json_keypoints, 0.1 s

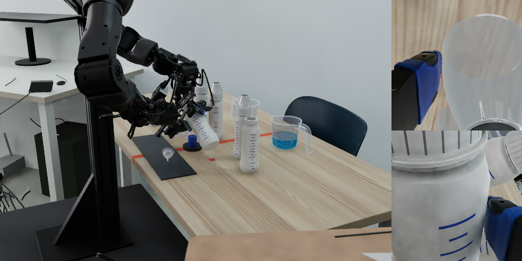R 229 -119 135, 91 28 -30, 41 -50 76, 46. L 271 60 37, -3 8 -100, -99 -15 2, 43. Camera -270 -1127 508, 42 84 -34, 90 -45 0
{"right": {"points": [119.6, -153.1, 171.0, 215.4, -102.8, 109.4, 242.4, -136.1, 159.9]}, "left": {"points": [274.9, 49.6, 156.3, 240.5, 54.9, 37.3, 302.4, 64.2, 36.3]}}

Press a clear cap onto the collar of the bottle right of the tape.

{"right": {"points": [120.2, -154.6, 170.8, 220.4, -109.2, 117.3, 239.4, -133.2, 153.6]}, "left": {"points": [278.8, 52.3, 207.7, 251.1, 51.5, 88.7, 295.4, 60.8, 87.0]}}
